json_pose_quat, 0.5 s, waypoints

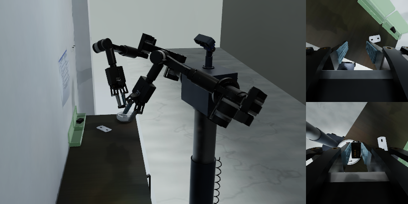R 538 -98 107, -6 44 -89, 97 25 5, 24. L 580 120 123, 43 -25 -87, 16 -92 35, 47. Base. Head 0 40. Camera 1127 1673 793, -38 -86 -34, -92 40 0
{"right": {"position": [0.538, -0.098, 0.107], "rotation": [0.164, -0.592, -0.772, -0.160], "gripper": 0.024}, "left": {"position": [0.580, 0.120, 0.123], "rotation": [0.155, 0.959, 0.119, 0.206], "gripper": 0.047}, "base": [0.000, 0.000, 0.000], "head": [0.000, 0.697]}

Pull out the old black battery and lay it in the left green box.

{"right": {"gripper": 0.013}, "left": {"position": [0.587, 0.134, 0.125], "rotation": [0.159, 0.960, 0.132, 0.187], "gripper": 0.049}, "head": [0.000, 0.696]}
